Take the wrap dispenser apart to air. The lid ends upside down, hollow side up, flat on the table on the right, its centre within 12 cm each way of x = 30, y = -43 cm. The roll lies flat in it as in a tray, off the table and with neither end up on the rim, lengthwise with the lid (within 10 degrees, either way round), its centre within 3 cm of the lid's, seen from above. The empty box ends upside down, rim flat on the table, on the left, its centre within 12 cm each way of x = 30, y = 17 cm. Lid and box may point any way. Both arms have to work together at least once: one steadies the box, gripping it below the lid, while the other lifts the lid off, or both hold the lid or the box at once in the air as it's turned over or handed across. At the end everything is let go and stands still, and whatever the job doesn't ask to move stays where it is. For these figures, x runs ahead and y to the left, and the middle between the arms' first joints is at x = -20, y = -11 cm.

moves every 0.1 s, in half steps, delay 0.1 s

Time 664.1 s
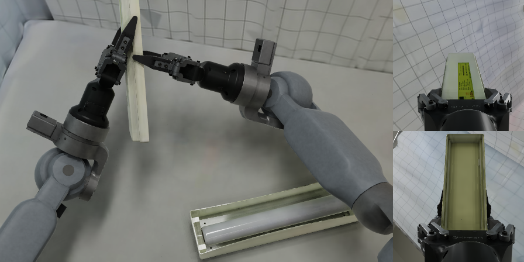C567 R471674361407466510478577559090e579674277 L474665375541452578522423441089e402694235

R498502498500500500460
hold
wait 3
L502500498500502500514
L502500498500502500513
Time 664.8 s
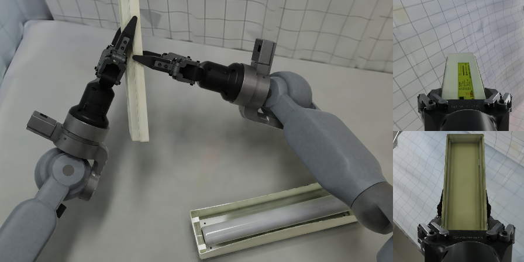C567 R471675361407466510478577560090e578674277 L474665375541452578522423441089e402694235

L502500498500500500512
R500494502 L500502500498500500505
R502494502
R502496502 L500504500
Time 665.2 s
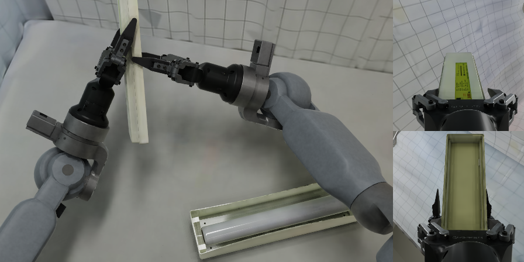C567 R470675360407466510478578559090e578674277 L475664374541452577522423440101e402693235

R502496502 L498504500
R502496502 L489506496
L480506492
R505500503497498495490 L459510478498498500500
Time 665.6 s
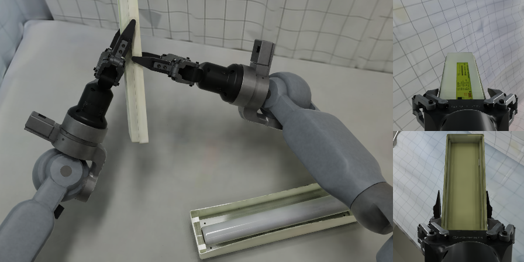C567 R470675360407466510478577559090e579674277 L474665374542453578522422441101e401693233

R509504502496496491490 L444512467498496498500
R509502502498498492490 L460510476
R511508502495496487490e526468515 L464512475493494497500
R513510501492492481490e534454524 L454520467489490496500
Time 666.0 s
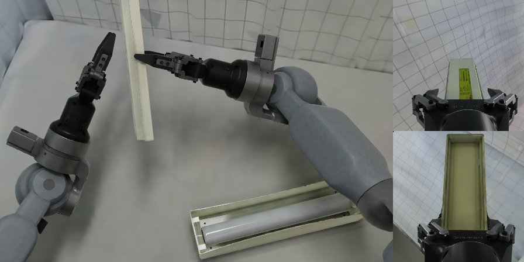C567 R471675361404472509481581556090e582670279 L464668368539455580522420444101e397689225

R517510503494490479490 L452528467485490497500
R515508501494490479490 L454528467485490495500
R515510503493492477490 L451532463483488495500
R517506505496492478490 L451538461481486496500
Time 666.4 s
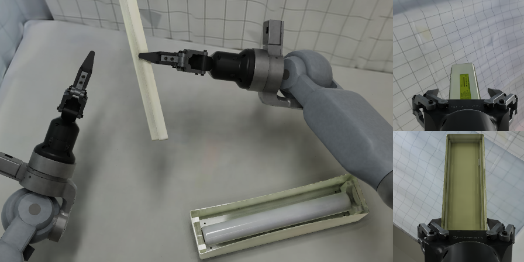C567 R474677361401485504489586551090e586663282 L456674362533463587524414454101e395685215

R515506501496492478490e525436530 L451534463481486496500
R513508501493492477490e523428534 L451536463480486494500
R515512501495490475490 L451536461480486494500
R513508501495490477490 L451538461481486496500
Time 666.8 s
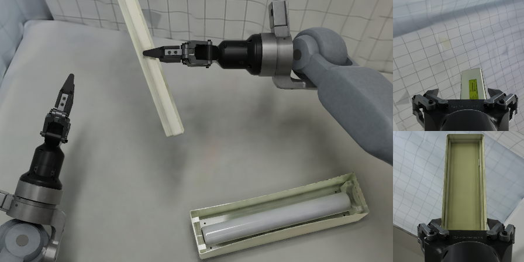C567 R477678362400502497501589546090e591650288 L445683353522476595524407471101e395677200

R513506501495492477490 L449536462481486496500
R512506500495492475490e505392542 L449536462480486494500
R514510499494492473490e493382544 L451536461480486494500
R512514500496490470490 L451538461481486496500e487456466
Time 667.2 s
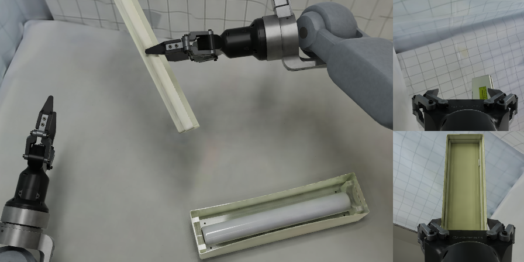C567 R479678362402518492513590541090e591633295 L435691345512489599522403487101e394669191

R510512498497490474490 L456534466483488495500e481460475
R516510497496490472490 L470526474487492497500
R522514496495490468490 L473520479489492498500
R536520497503488467490 L481512490494494499500
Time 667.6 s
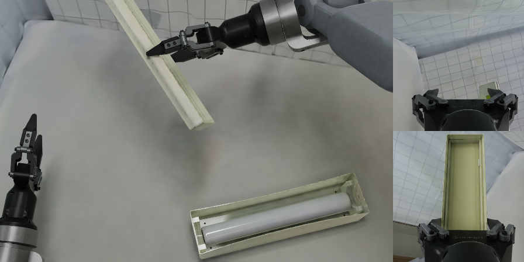C567 R481680361408535484526588539090e585613302 L428697340505499600521402498101e393663186

R552528495510486467490e466428511 L493502497e484492503
R564532495514488477490e488452500 L496498501e482496510
R566532494519490482490
R562532493516492487490
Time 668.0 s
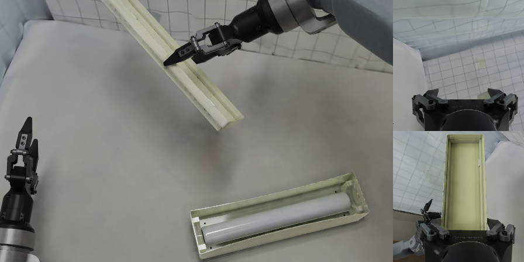C567 R490685360416551480536579549090e580601303 L427697339504500600520402499101e391661186

R562528493516492490490
R563530491518490490490
R567532490518490488490e518480486
R567532490520490490490e516480487
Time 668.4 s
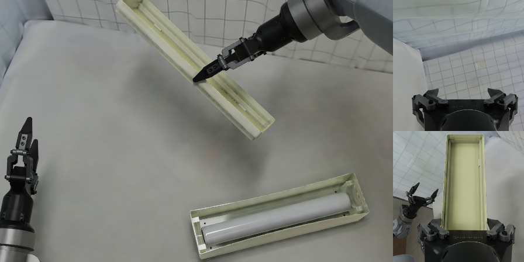C567 R503691358422560481539569561090e584598301 L427697339504500600520402499101e391661186

R569534490520490490490
R571536489518490488490 Le489498506
R567536490518488488490 Le487498507
R567536490520488490490
